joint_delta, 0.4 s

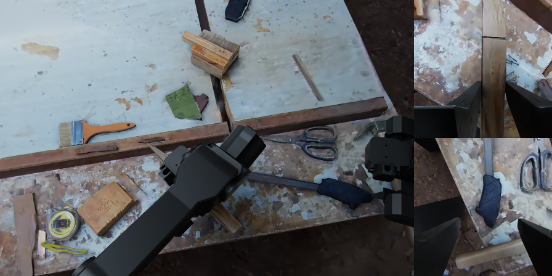R joints -3 97 84 -74 -9 -74, 314 -296 151, 6 16 -98, 95 -31 1, 63. L joints -44 121 102 -68 -14 -84, 332 44 95, 21 12 -97, 64 -76 5, 21. Camera 161 42 748, 40 -3 -91, -8 -100 0

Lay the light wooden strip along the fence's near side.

R500500500500500500501 L522492471622506970479
